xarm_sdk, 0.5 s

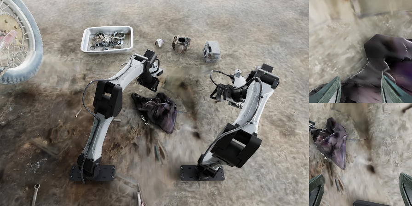R 257 -322 252, 38 33 -87, -10 -92 -39, 98. L 446 -16 85, 12 -26 -96, -61 -78 13, 52. Camera -200 -9 923, 54 -2 -84, -1 -100 2
right.set_servo_cartesian([257.2, -321.6, 251.8, -155.8, -18.5, -14.1])
right.set_gripper_position(846)
left.set_servo_cartesian([446.2, -15.7, 85.2, 172.0, -14.6, -36.3])
left.set_gripper_position(452)

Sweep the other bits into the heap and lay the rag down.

right.set_servo_cartesian([260.4, -323.0, 269.7, -152.9, -23.7, -11.7])
right.set_gripper_position(850)
left.set_servo_cartesian([457.5, -40.3, 65.5, 170.6, -16.7, -38.5])
left.set_gripper_position(447)
